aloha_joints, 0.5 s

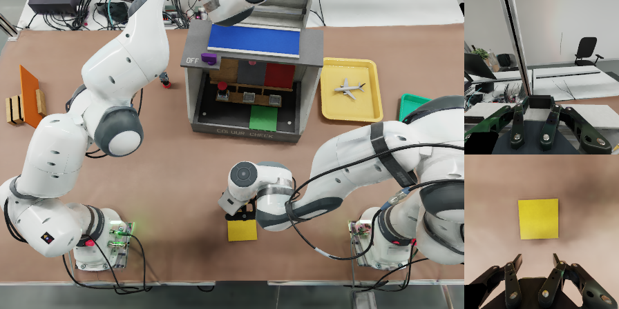R joints 66 18 12 -132 -9 150 -97, 91 -9 56, 0 0 -100, -5 100 0, 70. L joints -42 50 -15 -37 61 129 -60, 717 -71 503, 87 -11 -48, -12 -99 0, 50. Camera -88 16 1042, 35 1 -94, 0 -100 -1
[-0.728, 0.869, -0.265, -0.654, 1.058, 2.256, -1.052, 0.59, 1.157, 0.321, 0.215, -2.306, -0.150, 2.620, -1.693, 0.83]

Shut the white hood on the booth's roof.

[-0.719, 0.621, -0.264, -0.990, 1.053, 2.255, -1.158, 0.12, 1.157, 0.322, 0.215, -2.306, -0.150, 2.621, -1.693, 0.83]
